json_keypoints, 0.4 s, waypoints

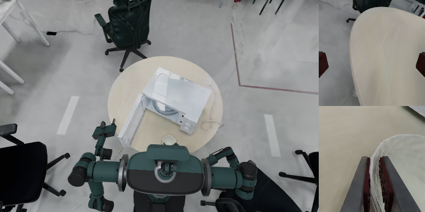R 259 -9 32, 70 54 -47, 68 -72 17, 7. L 395 414 105, 92 0 -40, 14 -94 31, 86. Camera -115 38 1358, 47 0 -88, 5 -100 2
{"right": {"points": [175.9, -74.3, 87.9, 250.3, 0.8, 29.3, 268.7, -18.8, 34.1]}, "left": {"points": [285.6, 414.0, 153.2, 402.6, 364.1, 121.3, 388.2, 463.8, 88.4]}}

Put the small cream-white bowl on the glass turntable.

{"right": {"points": [174.7, -73.5, 109.8, 251.5, -1.1, 51.8, 265.0, -15.4, 55.3]}, "left": {"points": [283.6, 416.0, 152.2, 400.6, 366.0, 120.2, 386.3, 465.9, 87.5]}}
